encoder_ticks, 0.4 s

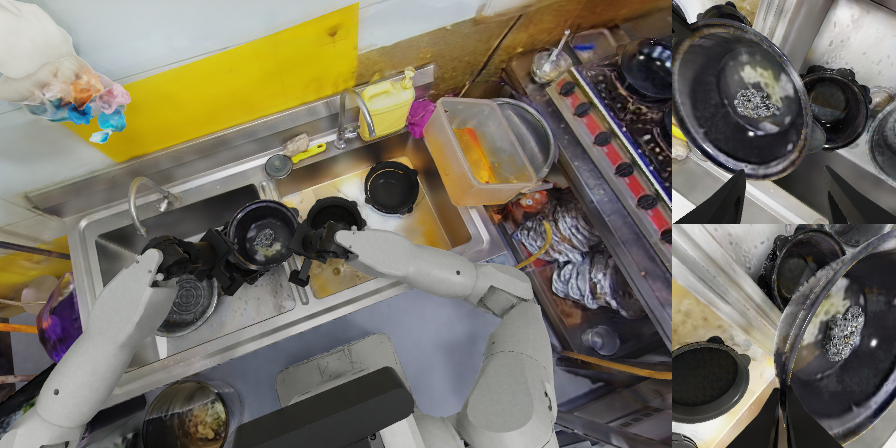R joints -25 -38 44 123 45 -6 79, 470 -30 377, 31 38 -87, 56 67 50, 5. L joints 46 56 -51 -120 -18 -11 80, 491 134 449, 15 -33 -93, -39 85 -36, 50. Camera 213 -40 1312, 28 -10 -95, -35 -94 0
1763,1617,2545,3444,2563,1980,2944,5,2569,2687,1466,680,1840,1923,2959,50

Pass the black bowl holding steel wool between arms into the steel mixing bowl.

1764,1618,2545,3445,2562,1980,2945,0,2555,2691,1452,687,1819,1916,2933,45
